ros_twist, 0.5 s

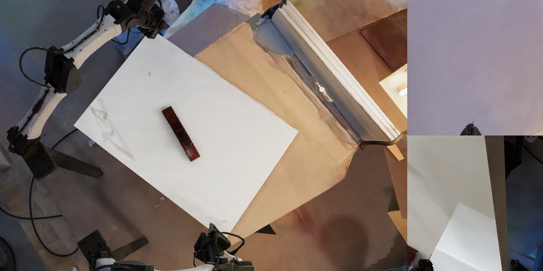R 341 -338 60, 25 58 -77, -91 -13 -39, 41. L 624 321 50, 53 -11 -84, 84 23 49, 0. Camera 368 -275 1406, 10 14 -98, 82 -57 0

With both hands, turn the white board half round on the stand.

right_twist: {linear: {x: 0.007, y: 0.002, z: -0.044}, angular: {x: 0.00, y: 0.01, z: -0.01}}
right_gripper: {position: 0.034}
left_twist: {linear: {x: -0.018, y: -0.006, z: -0.057}, angular: {x: -0.02, y: 0.12, z: 0.00}}
left_gripper: {position: 0.000}
